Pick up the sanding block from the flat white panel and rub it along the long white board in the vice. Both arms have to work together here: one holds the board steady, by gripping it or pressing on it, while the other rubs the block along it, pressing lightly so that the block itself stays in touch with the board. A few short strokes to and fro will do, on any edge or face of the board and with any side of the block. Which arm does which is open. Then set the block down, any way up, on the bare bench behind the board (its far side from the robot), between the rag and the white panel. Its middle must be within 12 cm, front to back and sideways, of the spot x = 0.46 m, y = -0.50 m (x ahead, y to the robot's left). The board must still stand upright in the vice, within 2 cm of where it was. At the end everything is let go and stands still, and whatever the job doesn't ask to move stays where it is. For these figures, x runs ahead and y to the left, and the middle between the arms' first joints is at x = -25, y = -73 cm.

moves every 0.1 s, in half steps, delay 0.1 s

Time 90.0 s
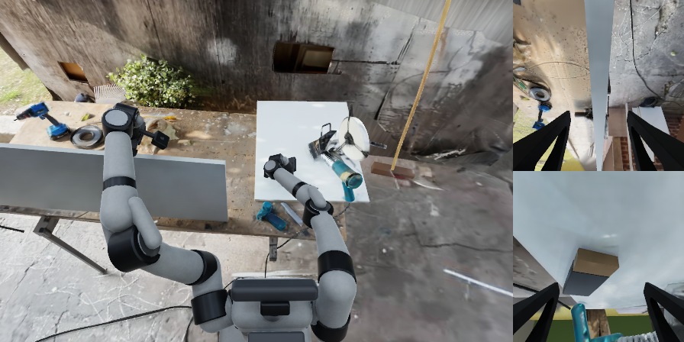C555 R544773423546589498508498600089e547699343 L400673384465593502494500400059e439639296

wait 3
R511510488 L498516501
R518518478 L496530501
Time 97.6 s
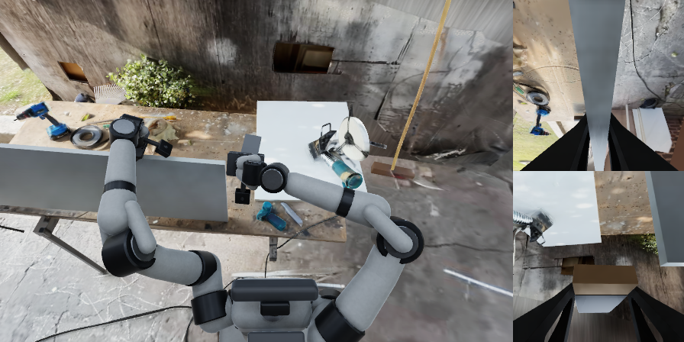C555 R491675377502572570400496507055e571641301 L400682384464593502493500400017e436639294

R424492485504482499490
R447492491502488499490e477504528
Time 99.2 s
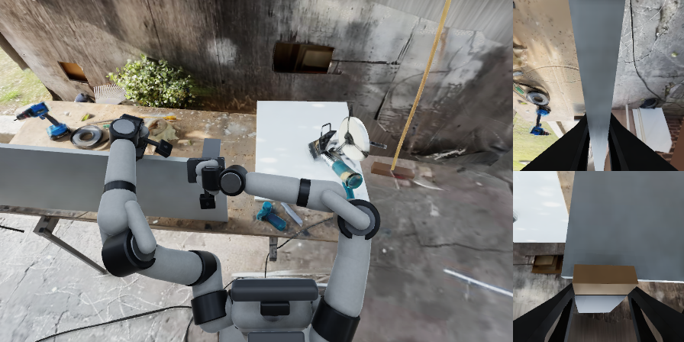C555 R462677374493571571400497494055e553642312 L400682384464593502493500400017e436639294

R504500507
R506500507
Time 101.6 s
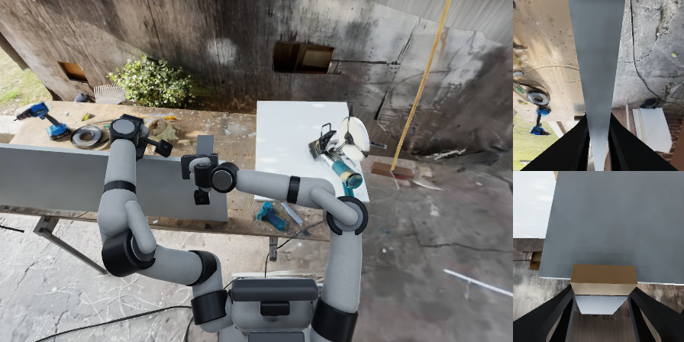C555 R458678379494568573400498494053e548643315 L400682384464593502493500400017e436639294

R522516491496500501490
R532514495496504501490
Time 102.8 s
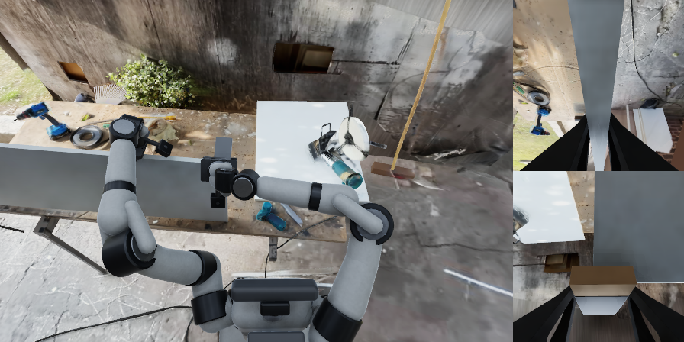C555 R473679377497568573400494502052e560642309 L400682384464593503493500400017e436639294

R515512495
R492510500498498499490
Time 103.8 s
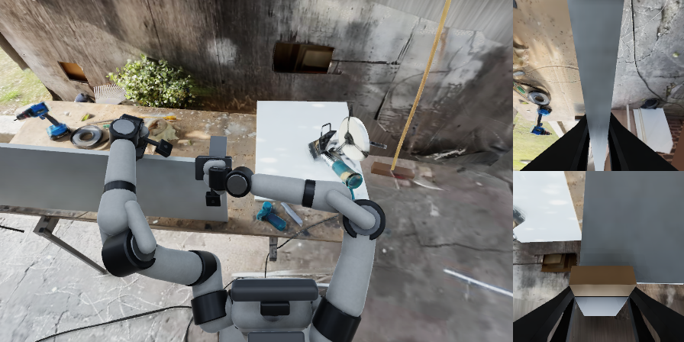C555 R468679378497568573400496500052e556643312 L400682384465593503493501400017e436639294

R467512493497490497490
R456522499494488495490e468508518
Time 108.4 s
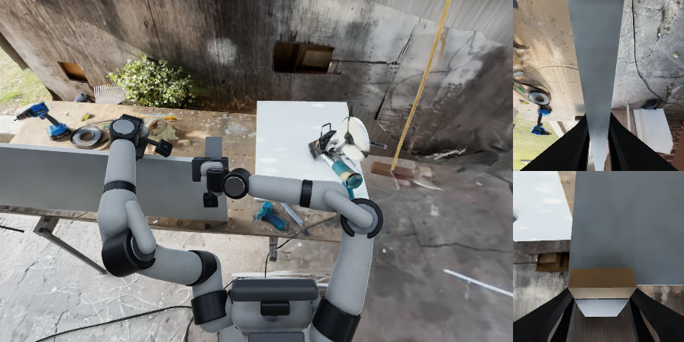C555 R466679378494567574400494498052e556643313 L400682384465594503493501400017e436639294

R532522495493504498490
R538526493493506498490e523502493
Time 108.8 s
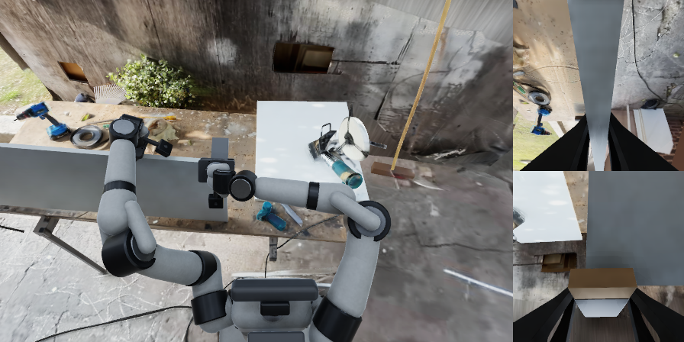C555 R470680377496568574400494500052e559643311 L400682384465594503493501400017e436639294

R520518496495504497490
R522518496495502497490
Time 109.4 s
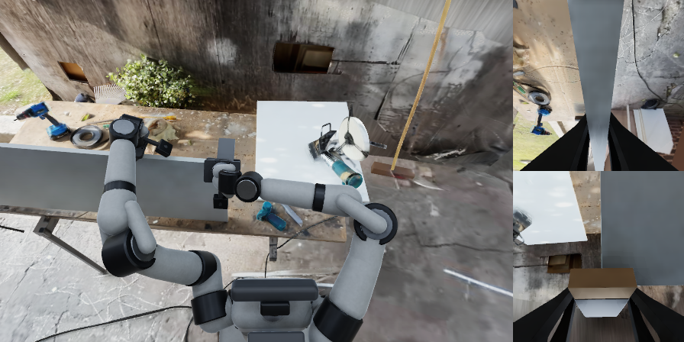C555 R475680377498568573400493504052e562643310 L400682384465594503493501400017e436639294

R510510493
R507510494
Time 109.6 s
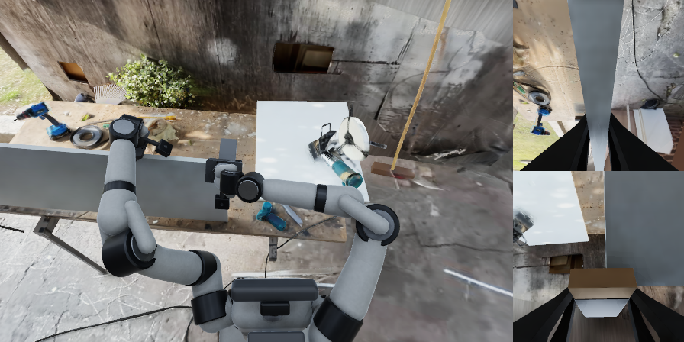C555 R476680376498568573400493504052e563643309 L400682384465594503493501400017e436639294

R505510494
R500500500500500500490
hold
hold
R499504496
R499504496
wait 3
R539478492
R579456486496498499490
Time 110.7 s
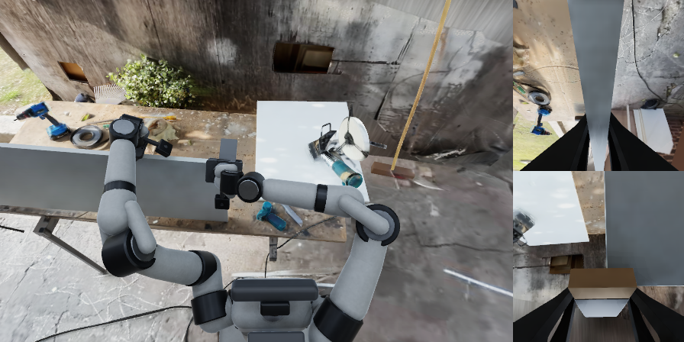C555 R477681376499569572400494504052e564642308 L400682384465594503493501400017e436639294

R589468504496498499490
R573492522498498501490
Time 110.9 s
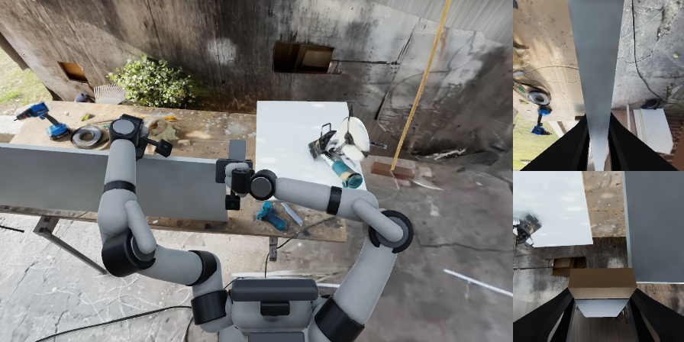C555 R483679375499571570400495504052e569642306 L400682384465594503493501400017e436639294

R562518525494496502490
R538518514e533520507
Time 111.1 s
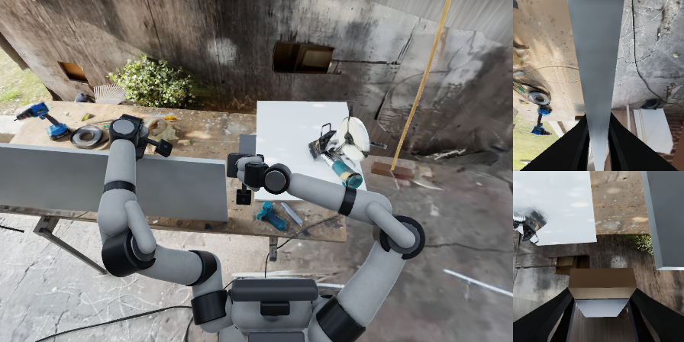C555 R493678377499572570400495504052e575644303 L400682384465594503493501400017e436639294

R528520523498498501490e524522518
R524536532496494499490
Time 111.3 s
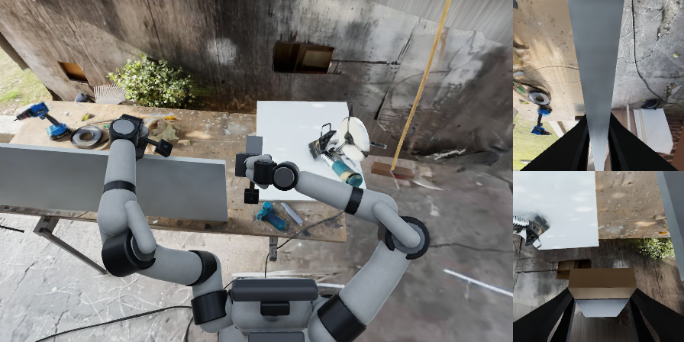C555 R497680380499573568400495504052e578646304 L400682384465594503493501400017e436639294

R527550540493494498490
R521530529
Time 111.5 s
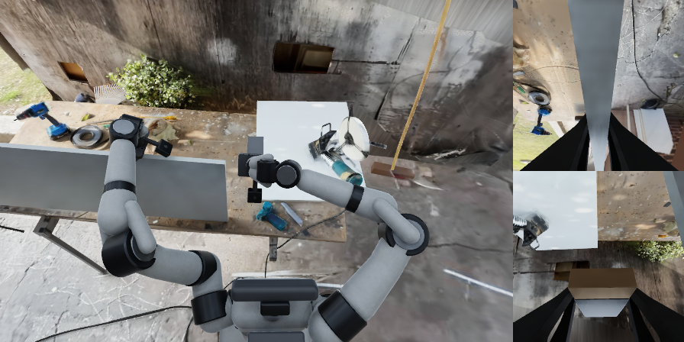C555 R498683381498574568400496502052e579647305 L400682384465594503493501400017e436639294

R512530532496498501490
R503540539496494499490
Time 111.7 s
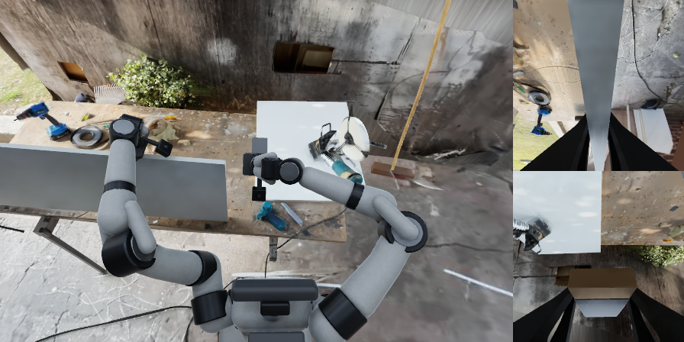C555 R502689386499576565400497502052e580650308 L400682384465594503493501400017e436639294

R504552549494496500490
R498540528494496500490e502530535
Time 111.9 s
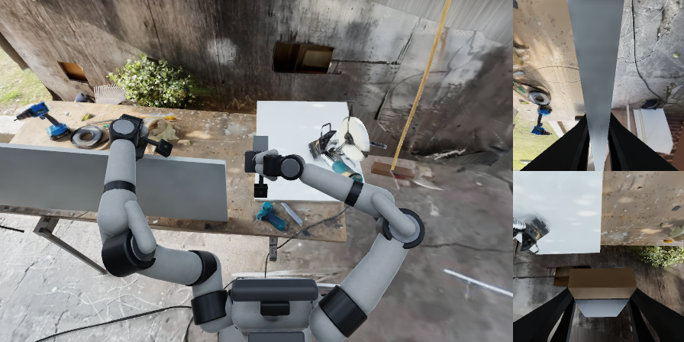C555 R503693391498576565400497501052e580652311 L400682384465594503493501400017e436639294

R491540526496496499490e499532538
R490544535498496499490
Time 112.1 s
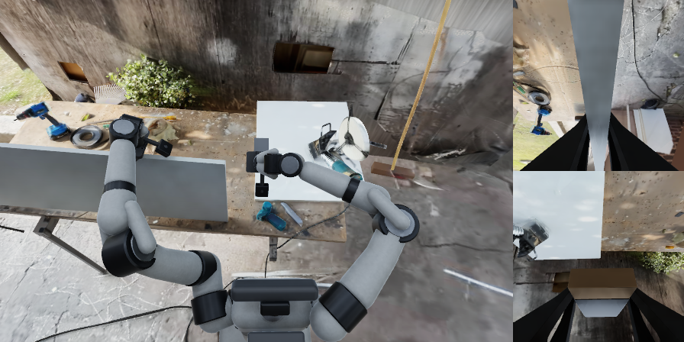C555 R503698394498578562400497501052e580655315 L400682384465594503493501400017e436639294

R486554542496494499490
R490536528496496501490
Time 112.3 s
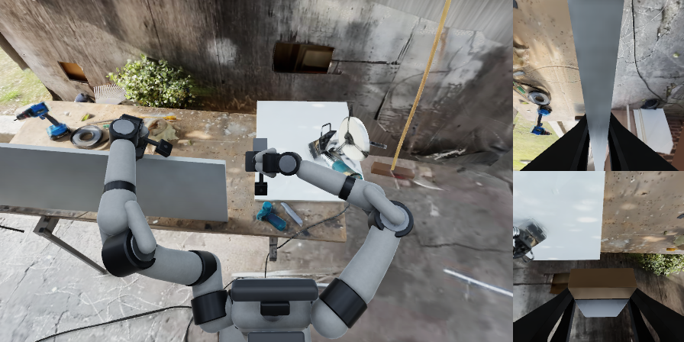C555 R502701396498578562400498500052e579657317 L400682384465594503493501400017e436639294

R485540526494496502490
R479546534496494501490
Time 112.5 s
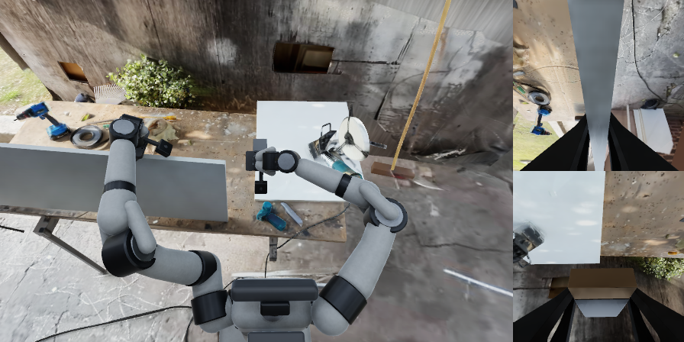C555 R502707401498580560400498499052e578661322 L400682384465594503493501400017e436639294

R477556540496494499490e479548548
R480538523496496499490e487538533
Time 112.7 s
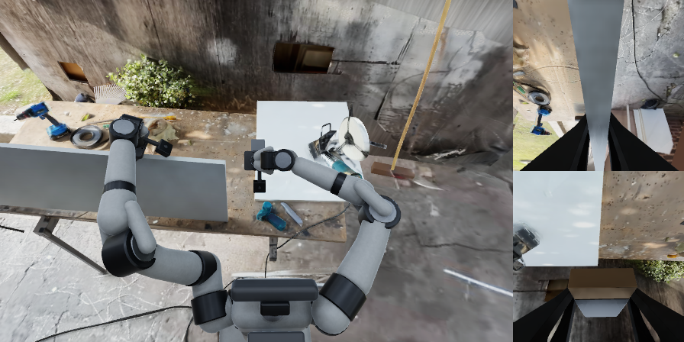C555 R501711403497580559400498498052e576662324 L400682384465594503493501400017e436639294

R477538521496496501490
R474542531498496501490
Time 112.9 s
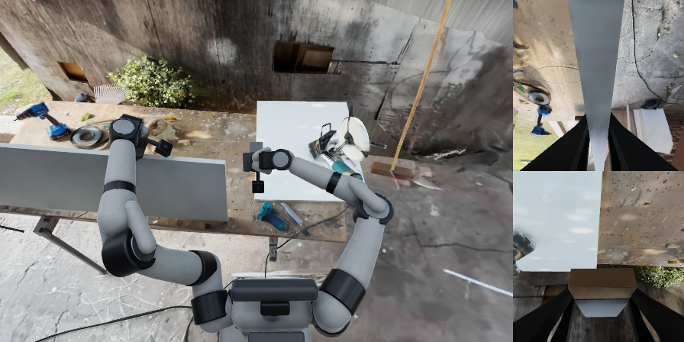C555 R499718407497582557400499497052e574668329 L400682384465594503493501400017e436639294

R471556536494496502490
R475540520496496501490
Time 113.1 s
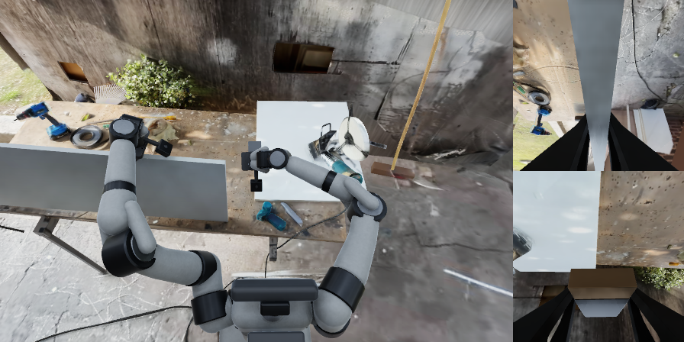C555 R497722411498582557400499497052e572671331 L400682384465594503493501400017e436639294

R472538517496496501490
R468544524496496501490
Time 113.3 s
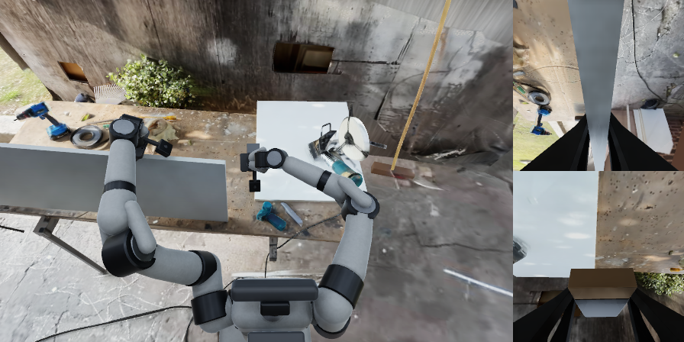C555 R496727412498584555400499497052e570673334 L400682384465594503493501400017e436639294

R463558528496494501490e462554532
R472540517496494501490e476544524
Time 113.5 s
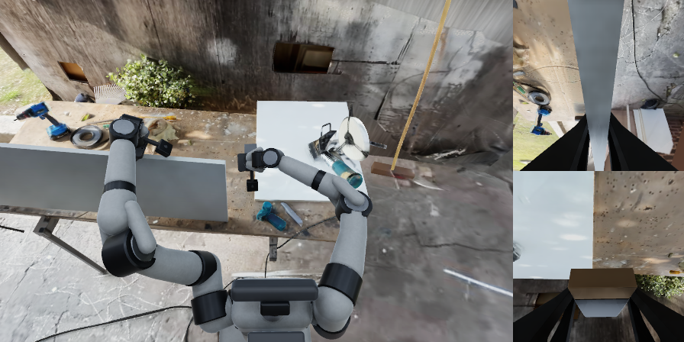C555 R493732416498584554400500495052e566677337 L400682384465594503493501400017e436639294

R469538514494496502490
R467544522
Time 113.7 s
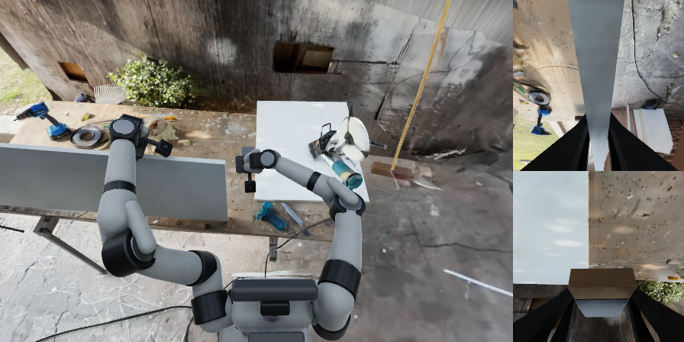C555 R491737417497585553400500494052e563682339 L400682384465594503493501400017e436639294

R459554523496496501490
R467542510496496501490
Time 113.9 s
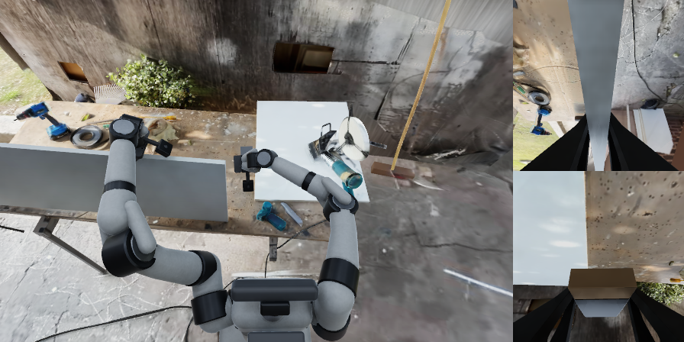C555 R489742420498585552400501494052e559685341 L400682384465594503493501400017e436639294

R466538510497496503490
R463544515
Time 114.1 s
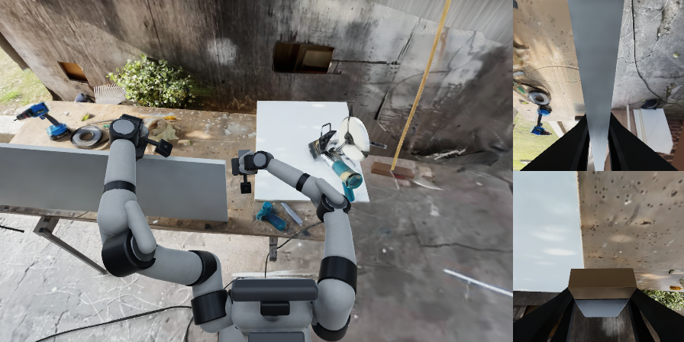C555 R486747422498586551400501494052e555688342 L400682384465594503493501400017e436639294

R458560515494496502490e451548511
R468544504494496502490e465538508
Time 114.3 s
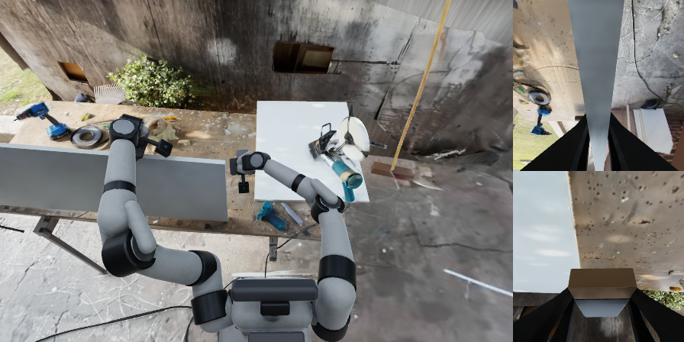C555 R484752424498586551400501493052e551691343 L400682384465594503493501400017e436639294

R467544502497496503490
R466552506
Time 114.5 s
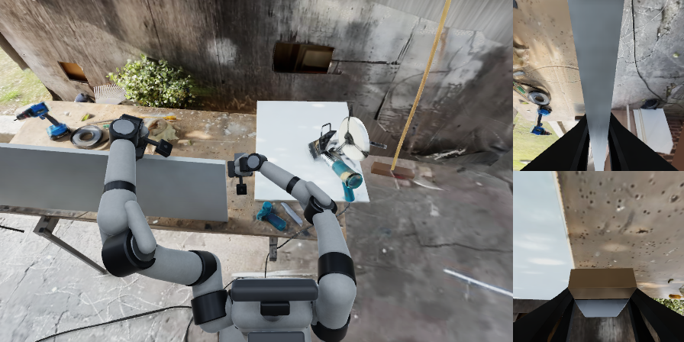C555 R481757425497587549400501492052e547695344 L400682384465594503493501400017e436639294

R462566505494498502490
R469544501495498504490
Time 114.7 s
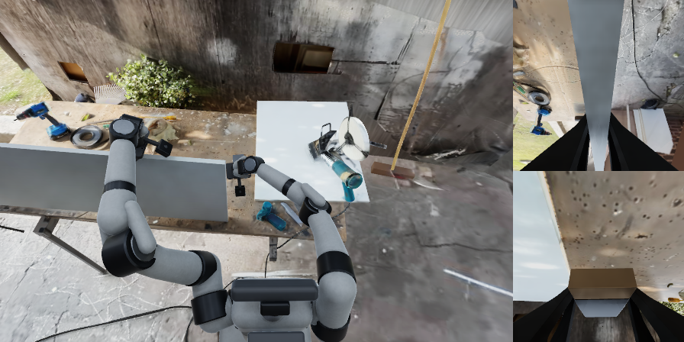C555 R479763426498587549400502492052e543698344 L400682384465594503493501400017e436639294

R472542496
R475548499
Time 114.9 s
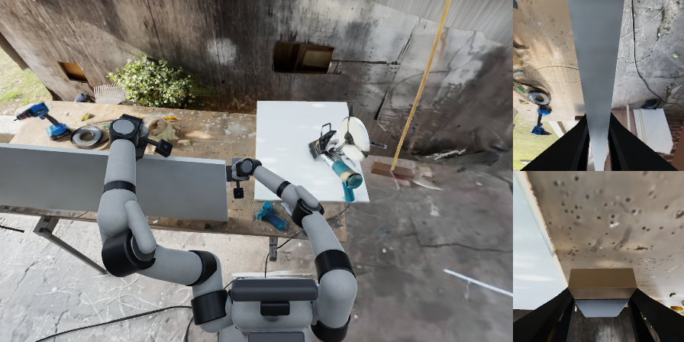C555 R477768426497588548400502492052e538700344 L400682384465594503493501400017e436639294

R480558498496498501490
R485546498
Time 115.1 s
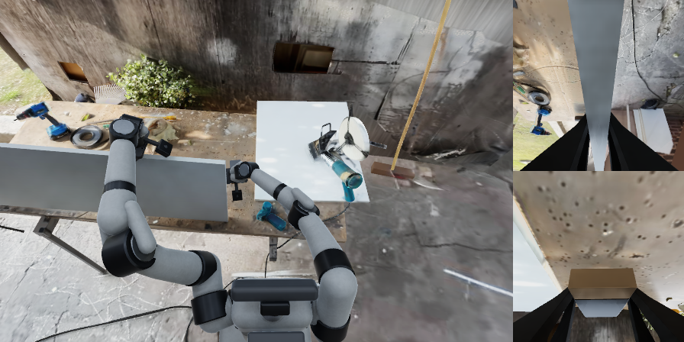C555 R476774427497588548400502491052e535702343 L400682384465594503493501400017e436639294

R482524495e482518497
R479518494e494518500
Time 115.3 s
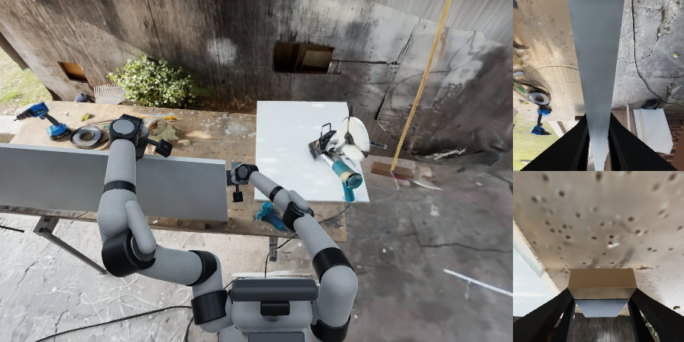C555 R476778427498588548400502492052e531704343 L400682384465594503493501400017e436639294

R488520493
R492522494
